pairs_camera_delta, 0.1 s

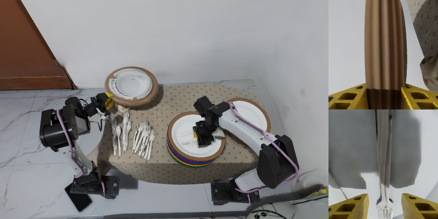R 151 139 914, -24 56 79, 22 83 -52, 34. L -260 -54 988, 75 -51 42, -7 57 82, 29. Camera 965, 2 -51 -86

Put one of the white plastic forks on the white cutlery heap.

R: position x=-1 y=+7 z=+12 rotation rx=+0.1 ry=+0.1 rz=+0.2 grip=+1 | L: position x=+0 y=+0 z=+0 rotation rx=+0.0 ry=+0.1 rz=+0.1 grip=-29
